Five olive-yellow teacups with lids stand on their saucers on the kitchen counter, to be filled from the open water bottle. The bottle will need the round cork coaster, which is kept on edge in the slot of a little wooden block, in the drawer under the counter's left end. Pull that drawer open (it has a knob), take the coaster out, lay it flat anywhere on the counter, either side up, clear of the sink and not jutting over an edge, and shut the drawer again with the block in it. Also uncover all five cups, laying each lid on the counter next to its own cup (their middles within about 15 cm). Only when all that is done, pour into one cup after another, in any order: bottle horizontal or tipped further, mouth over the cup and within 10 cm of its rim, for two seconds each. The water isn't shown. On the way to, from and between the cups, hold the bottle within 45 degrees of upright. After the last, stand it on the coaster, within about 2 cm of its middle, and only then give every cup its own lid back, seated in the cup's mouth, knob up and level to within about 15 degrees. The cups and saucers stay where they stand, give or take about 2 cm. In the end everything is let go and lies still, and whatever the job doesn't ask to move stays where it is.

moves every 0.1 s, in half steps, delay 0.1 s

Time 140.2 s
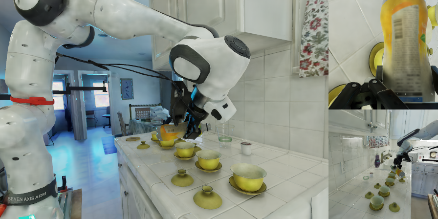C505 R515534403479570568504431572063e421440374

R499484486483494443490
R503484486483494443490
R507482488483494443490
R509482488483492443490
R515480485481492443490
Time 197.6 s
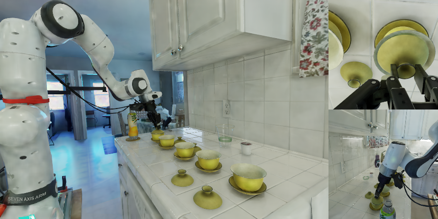C505 R484549490527595515448501585028e407437392

R505518512
R505514514506504498490
R503514512506504500490
R503514512506504500490
R502512510506504500490
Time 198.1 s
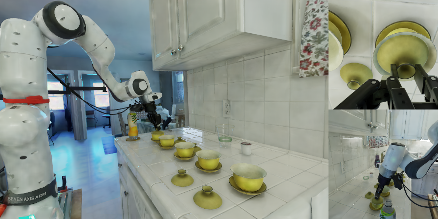C505 R485550490527595514447502585028e408438393

R502512510506504500490
R502512510506504500518
R500512508504504500518
R498512504502502502518
R498506502502502500511
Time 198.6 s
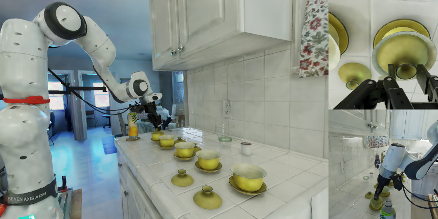C505 R485552492527595516449501586043e409438393

hold
R500492500
R498492498
R498492498
R498492496
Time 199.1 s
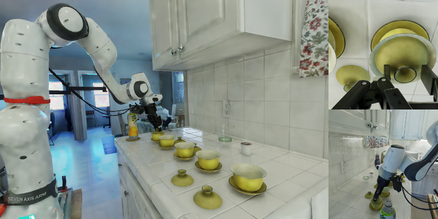C505 R485553492527595516449500586045e409438394

R498492496
R498494496
R498496496
R502464494
R506430494
R531428485500500498500
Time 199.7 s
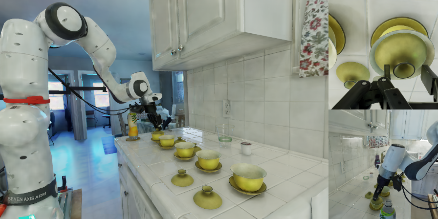C505 R486549492529594517450500586045e408438393

R557436477500498498500
R571458475
R585484474500496500500
R591502478
R591512484500496502500
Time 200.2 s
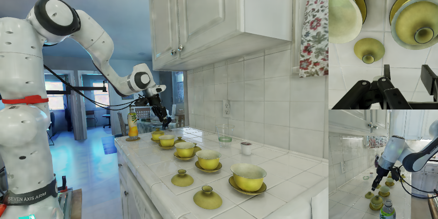C505 R497539487534592518451501587045e407437390

R590536492502496502500
R586554500504494502500
R578564502504494500500
R562554507502492500500
R551552510502494500500
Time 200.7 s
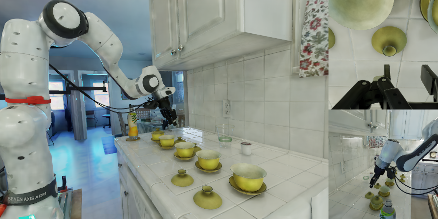C505 R509546483534592519452500587045e413439392

R541546512502494500500
R535544510502494500500
R533542510
R530538509
R530534509
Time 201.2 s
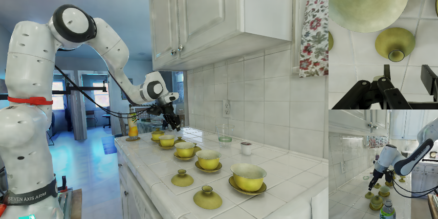C505 R512552483534592520450500587045e418441394

R528530509
R528528509
R526528509
R526526509500498498500
R525522511
